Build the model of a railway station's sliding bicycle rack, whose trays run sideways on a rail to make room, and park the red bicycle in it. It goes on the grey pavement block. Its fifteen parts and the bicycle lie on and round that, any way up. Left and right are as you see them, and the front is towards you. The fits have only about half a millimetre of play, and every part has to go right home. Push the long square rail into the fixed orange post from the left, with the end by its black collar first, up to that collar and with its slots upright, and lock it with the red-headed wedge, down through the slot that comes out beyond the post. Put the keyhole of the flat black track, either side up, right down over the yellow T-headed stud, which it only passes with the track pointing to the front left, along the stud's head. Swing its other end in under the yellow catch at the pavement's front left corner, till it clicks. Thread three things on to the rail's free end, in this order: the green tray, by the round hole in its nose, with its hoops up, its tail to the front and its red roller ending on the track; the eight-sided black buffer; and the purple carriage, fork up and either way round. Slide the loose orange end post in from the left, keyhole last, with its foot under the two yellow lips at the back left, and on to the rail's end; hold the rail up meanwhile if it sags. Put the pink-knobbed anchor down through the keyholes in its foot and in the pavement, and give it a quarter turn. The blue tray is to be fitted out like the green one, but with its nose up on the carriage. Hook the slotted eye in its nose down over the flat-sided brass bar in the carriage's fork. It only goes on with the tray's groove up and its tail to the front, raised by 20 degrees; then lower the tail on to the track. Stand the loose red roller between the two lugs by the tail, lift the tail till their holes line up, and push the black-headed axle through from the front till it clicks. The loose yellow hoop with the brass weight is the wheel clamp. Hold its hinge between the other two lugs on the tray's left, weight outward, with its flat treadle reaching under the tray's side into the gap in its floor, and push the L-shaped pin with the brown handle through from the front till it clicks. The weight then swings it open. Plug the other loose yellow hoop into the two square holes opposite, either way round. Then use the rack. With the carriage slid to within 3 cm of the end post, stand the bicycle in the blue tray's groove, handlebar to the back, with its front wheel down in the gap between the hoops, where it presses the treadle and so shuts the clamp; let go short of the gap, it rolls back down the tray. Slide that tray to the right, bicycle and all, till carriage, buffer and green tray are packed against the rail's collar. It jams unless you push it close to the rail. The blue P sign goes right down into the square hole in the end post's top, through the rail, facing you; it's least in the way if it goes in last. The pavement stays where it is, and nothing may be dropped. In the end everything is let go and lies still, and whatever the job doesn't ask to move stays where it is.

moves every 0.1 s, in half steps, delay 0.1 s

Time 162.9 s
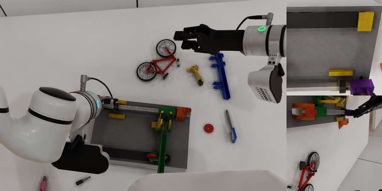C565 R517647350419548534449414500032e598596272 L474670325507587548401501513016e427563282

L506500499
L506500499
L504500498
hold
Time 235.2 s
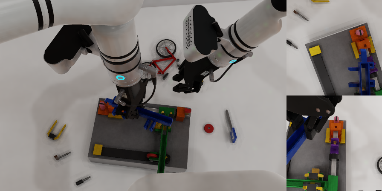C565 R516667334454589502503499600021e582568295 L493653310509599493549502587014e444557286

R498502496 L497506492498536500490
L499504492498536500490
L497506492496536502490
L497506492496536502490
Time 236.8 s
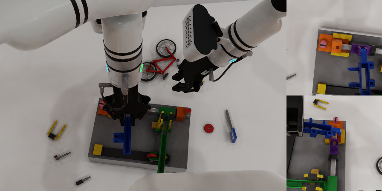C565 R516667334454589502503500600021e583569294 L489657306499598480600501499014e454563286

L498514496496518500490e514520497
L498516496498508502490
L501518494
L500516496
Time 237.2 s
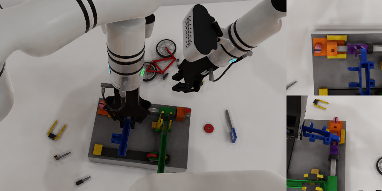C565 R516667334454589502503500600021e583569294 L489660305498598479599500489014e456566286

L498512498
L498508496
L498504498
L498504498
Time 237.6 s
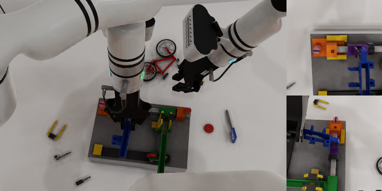C565 R516667334454589502503500600021e583569294 L489661305498598479599500489014e457567285

L498502498
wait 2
L500502498
L498502498
L498502498
L500502500
L500502502
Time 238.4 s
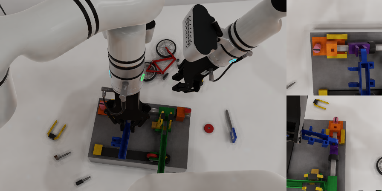C565 R516667334454589502503500600021e583569294 L489662305497598478599500488014e457568285

L500504502
L500504500
L500504498
L500506498
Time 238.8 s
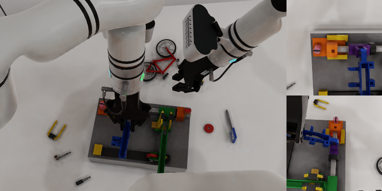C565 R516667334454589502503500600021e583569294 L489662305497598479599500489014e457568285

L500506498
L500506498
L500506500
L500504498
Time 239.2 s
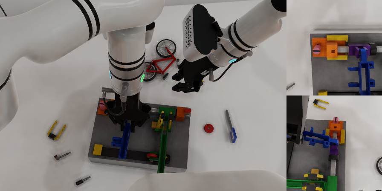C565 R516667334454589502503500600021e583569294 L489663305497598478599500489014e457568285

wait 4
L500504500
L500506500
L500508500
L500506500
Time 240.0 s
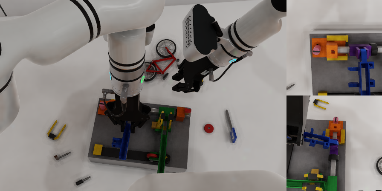C565 R516667334454589502503500600021e583569294 L489664305497598478599500489014e457569285

L500506500
L500508500
L500506498
hold
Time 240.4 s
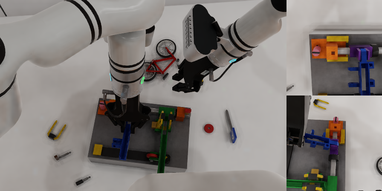C565 R516667334454589502503500600021e583569294 L489665305497598478599500488014e456569285

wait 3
L500510498516500498490
L500518496530500497490
L498518496535504494490
L498518498535504496490
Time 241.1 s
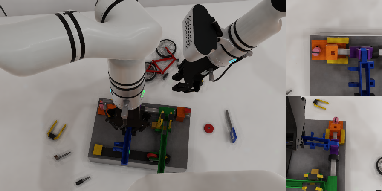C565 R516667334454589502503500600021e583569294 L490668304499600496600501490014e447568286

L498518500533504495490
L498514502528506497490
L498510500520504498490
L500510502520502498490
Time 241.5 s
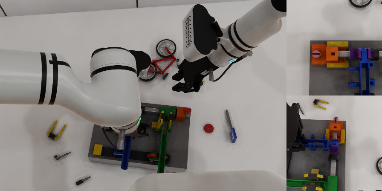C565 R516667334454589502503500600021e583569294 L489672304501599516599500489014e441567285

L500510504522502498490
L500510502520504498490
L502510502518504498490
L502506500510502499490
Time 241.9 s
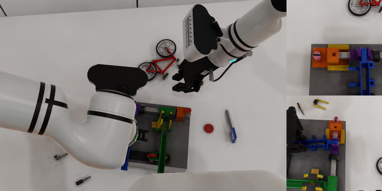C565 R516667334454589502503500600021e583569294 L489674305503595530599500489014e440569285

hold
hold
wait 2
R528488501502498498500 L502500500500500500514
R554476500503494494500 L502500500500500500508
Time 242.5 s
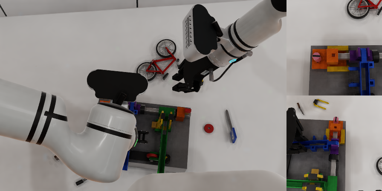C565 R517667333454589501502500600021e583568294 L489674305503595532599500489014e440570285

R572470505503494492500 L500500500500500500505
R570472501505492490500 L499478494
R571476495505488488500 L497456488
R571480493505486488500 L499446490
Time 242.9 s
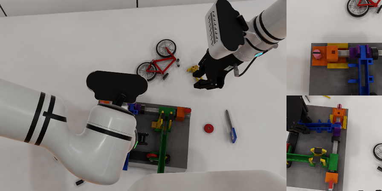C565 R529662333459591501496497600021e590563293 L489672303503595531599500489021e439568284

R570488487508484483512 L493440507499506488500
R571494479508478479512 L492432523497514474500
R539494488505484486508 L483454526498504482500
R531498491505484486500 L481460528498504480492
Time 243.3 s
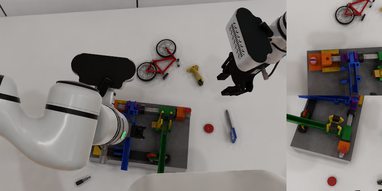C565 R543660329470595500483494598032e595556291 L489661304515595529598490483021e428560282

R538504482508476481500 L493450527495514471492
R543508476506472477500e502492498 L477440544495510467495
R536510478506472477500e500500500 L479440544496508465500
R515524471502472478500 L479440546494506463500
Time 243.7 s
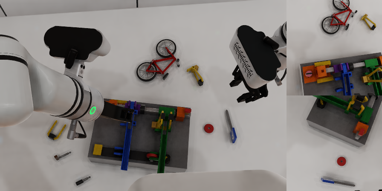C565 R551661325486599501463494593032e594554291 L487650310540589521589467470014e411555273

R496538463500470478500 L479440544494508465500
R465540472502478484500 L480452536493504469500
R451536483501486490500 L486466523495502475500
R453530489501490494500e465546510 L493474513494504481500
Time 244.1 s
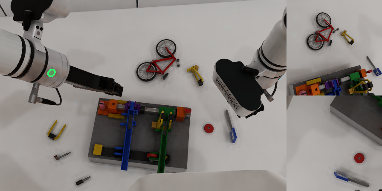C565 R547670319498600499450499587032e587558294 L484639317559579515578448465014e403559265

R465524492500492496500e478546504 L497478512495504485500
R483518490 L499486510497502492500
R496506496 L497484508499504490500
L499478510499506488500
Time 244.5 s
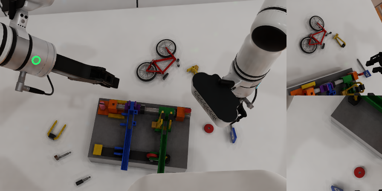C565 R543673317500600500447500585032e583563295 L483636319565575512573442464014e402563264

L497482512497502490500
Re506514497 L499484508499504490500
Re506516497 L499484508499504490500
L499486508499502492500
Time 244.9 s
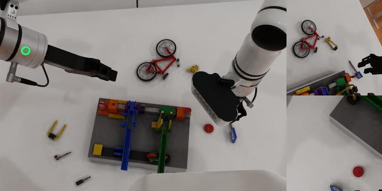C565 R543673317500600500447500585032e583564295 L482633321571569509567436462014e403566265

L499486508499504492500
R498500504 L501484506499504492500
L502490504
L504494502
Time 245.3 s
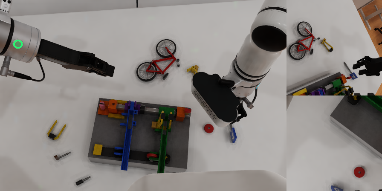C565 R543673318500600500447500585032e584565295 L482631322574567507564433462014e404568266

L504496502
L504494500
L502494500
L502496500
hold
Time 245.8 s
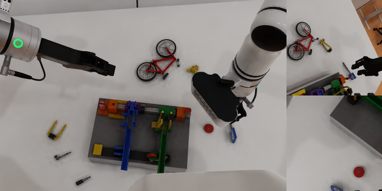C565 R543673318500600500447500585032e583566295 L482631322575566507563433462014e405568266

hold
R492528495500498500500
R487550491
R487548487498496500500
R489538493
